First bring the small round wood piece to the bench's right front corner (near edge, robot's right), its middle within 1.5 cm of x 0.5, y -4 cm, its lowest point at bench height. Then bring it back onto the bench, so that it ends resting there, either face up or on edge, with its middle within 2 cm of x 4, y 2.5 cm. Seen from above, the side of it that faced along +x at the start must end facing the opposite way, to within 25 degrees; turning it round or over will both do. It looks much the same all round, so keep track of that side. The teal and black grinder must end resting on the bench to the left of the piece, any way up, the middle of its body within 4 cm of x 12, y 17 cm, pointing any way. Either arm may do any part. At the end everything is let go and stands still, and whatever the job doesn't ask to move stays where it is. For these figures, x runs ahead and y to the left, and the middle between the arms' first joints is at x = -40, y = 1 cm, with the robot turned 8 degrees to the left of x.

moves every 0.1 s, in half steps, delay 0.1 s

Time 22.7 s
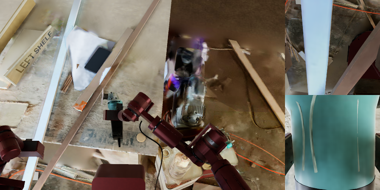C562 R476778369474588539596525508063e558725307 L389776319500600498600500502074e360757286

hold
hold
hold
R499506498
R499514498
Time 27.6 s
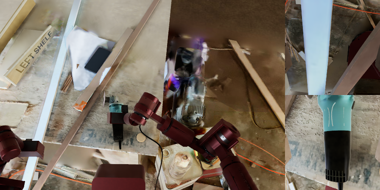C562 R482761358473588540596526508074e568721312 L389776319500600498600500502074e360757286

hold
hold
hold
hold
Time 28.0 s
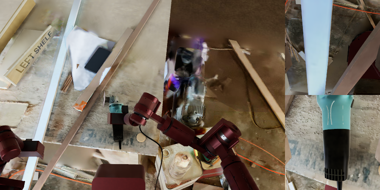C562 R482761358473588540596526509074e568721312 L389776319500600498600500502074e360757286

hold
hold
hold
hold
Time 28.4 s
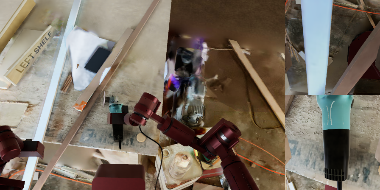C562 R482761358473588540596526508074e568721312 L389776319500600498600500502074e360757286

hold
hold
hold
hold
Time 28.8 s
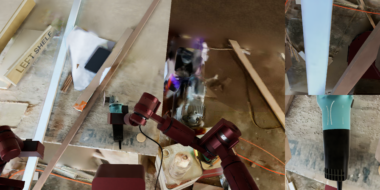C562 R482761358473588540596526508074e568721312 L389776319500600498600500502074e360757286

hold
hold
hold
hold
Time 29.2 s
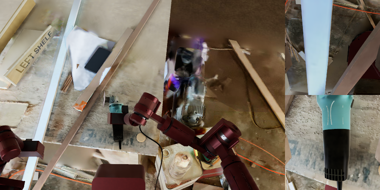C562 R482761358473588540596526508074e568721312 L389776319500600498600500502074e360757286

done
